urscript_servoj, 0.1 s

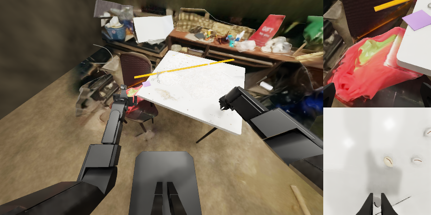R joints -28 35 33 -74 -62 -75 67, 530 -396 43, 2 -6 -100, -87 -50 1, 9. L joints 6 -9 -1 86 -1 0 -35, 607 265 83, 84 8 -54, -1 -99 -16, 99. Torso joints 40. Base. Camera 219 26 594, 50 0 -86, 0 -100 0
servoj([-0.4826, 0.6134, 0.5793, -1.2842, -1.0796, -1.3054, 1.1663]) # right
rq_move(233) # right
servoj([0.0977, -0.1512, -0.0192, 1.5072, -0.0113, -0.0033, -0.6082]) # left
rq_move(3) # left
set_torso([0.040])
set_base([0.000, 0.000, 0.0000])

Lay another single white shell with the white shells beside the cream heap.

servoj([-0.5400, 0.5831, 0.6730, -1.3121, -1.0487, -1.3404, 1.1898]) # right
rq_move(255) # right
set_base([0.000, 0.000, -0.0024])
